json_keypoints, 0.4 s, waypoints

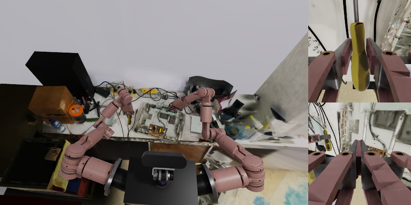R 473 -38 202, 6 57 -82, -8 -81 -58, 0. L 471 260 75, -2 -5 -100, 6 -100 5, 21. Camera -154 25 1254, 55 3 -84, 6 -100 0
{"right": {"points": [465.6, -106.1, 300.6, 474.2, -29.4, 208.2, 472.6, -45.6, 196.7]}, "left": {"points": [473.3, 266.2, 194.5, 472.0, 239.6, 75.7, 469.5, 280.4, 73.7]}}

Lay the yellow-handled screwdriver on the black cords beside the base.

{"right": {"points": [465.4, -106.2, 300.4, 474.1, -29.3, 208.1, 472.5, -45.6, 196.6]}, "left": {"points": [474.0, 264.7, 172.3, 471.8, 248.0, 53.0, 470.5, 268.0, 51.9]}}
